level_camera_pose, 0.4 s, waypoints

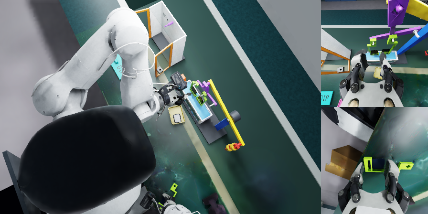R 13 1196 -182, -24 97 11, 54 3 84, 61. L 109 971 310, 78 43 45, 49 2 -87, 34. Camera 1213, 0 97 23, 100 0 0
R503799205476597511554503584061 L527743327578543545549502413034

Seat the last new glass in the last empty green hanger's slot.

R504801204477597511554503584062 L527743327578543545549502413036
